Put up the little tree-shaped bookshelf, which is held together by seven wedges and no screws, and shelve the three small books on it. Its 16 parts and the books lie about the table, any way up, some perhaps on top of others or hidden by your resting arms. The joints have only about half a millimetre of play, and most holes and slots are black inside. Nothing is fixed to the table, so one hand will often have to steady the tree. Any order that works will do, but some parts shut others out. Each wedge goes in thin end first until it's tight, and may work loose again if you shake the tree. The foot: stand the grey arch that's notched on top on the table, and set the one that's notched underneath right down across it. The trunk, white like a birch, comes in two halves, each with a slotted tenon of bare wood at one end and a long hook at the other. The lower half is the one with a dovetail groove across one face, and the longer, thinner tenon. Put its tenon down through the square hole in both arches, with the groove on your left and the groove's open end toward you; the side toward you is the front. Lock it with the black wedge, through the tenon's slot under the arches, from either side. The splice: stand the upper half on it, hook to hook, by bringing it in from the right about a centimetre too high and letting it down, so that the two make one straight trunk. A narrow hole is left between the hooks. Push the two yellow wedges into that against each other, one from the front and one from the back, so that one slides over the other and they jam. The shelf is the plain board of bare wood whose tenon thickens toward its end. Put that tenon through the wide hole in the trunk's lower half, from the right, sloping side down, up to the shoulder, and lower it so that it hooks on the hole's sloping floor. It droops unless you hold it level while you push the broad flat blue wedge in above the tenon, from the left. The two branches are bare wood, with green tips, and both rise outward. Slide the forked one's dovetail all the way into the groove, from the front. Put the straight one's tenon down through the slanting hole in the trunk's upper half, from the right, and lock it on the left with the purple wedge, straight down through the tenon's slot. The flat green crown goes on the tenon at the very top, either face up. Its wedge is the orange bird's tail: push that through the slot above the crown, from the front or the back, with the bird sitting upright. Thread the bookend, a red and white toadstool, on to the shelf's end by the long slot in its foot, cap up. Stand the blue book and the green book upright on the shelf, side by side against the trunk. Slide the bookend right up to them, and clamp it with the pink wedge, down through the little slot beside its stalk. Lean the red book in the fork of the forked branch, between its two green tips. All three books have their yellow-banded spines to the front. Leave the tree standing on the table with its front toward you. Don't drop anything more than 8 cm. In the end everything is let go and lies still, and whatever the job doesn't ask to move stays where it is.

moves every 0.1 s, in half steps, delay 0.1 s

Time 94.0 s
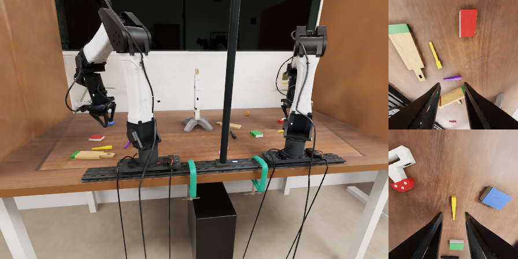C520 R620580495505600503529501404040 L412571449506599514510485598042

L488544467472474499500
L491544472478482500500
L497542475480488498500
L503546474482490497500
L507548473480492496500
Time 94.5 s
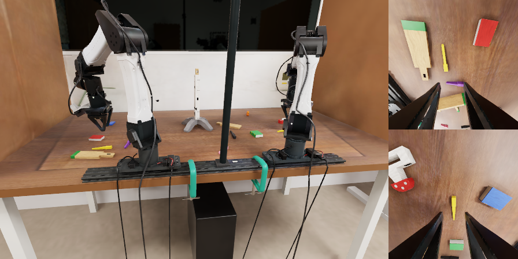C520 R620580495505600503529501404040 L409575447504600506496494600042

L509550473481494494500
L509548473481494494500
L511544474483496495500
L511536474483498495500
L511532474485498495500
